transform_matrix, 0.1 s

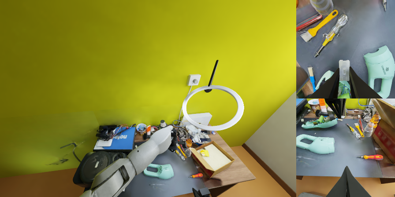R 308 -197 132, 85 14 -50, 17 -99 0, 0. L 553 -127 110, -5 -17 -98, -97 24 1, 18. Base. Camera 150 59 870, 83 1 -56, 1 -100 0
right matrix: 0.493 0.170 0.854 0.308 0.089 -0.985 0.145 -0.197 0.866 0.004 -0.501 0.132; gripper: 0.000
left matrix: -0.233 -0.971 -0.053 0.553 -0.957 0.238 -0.166 -0.127 0.174 0.012 -0.985 0.110; gripper: 0.018
base: 0.000 0.000 0.000

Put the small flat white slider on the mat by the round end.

right matrix: 0.493 0.169 0.853 0.308 0.088 -0.986 0.144 -0.197 0.866 0.004 -0.501 0.131
left matrix: -0.222 -0.973 -0.059 0.563 -0.960 0.229 -0.164 -0.128 0.173 0.020 -0.985 0.103; gripper: 0.013
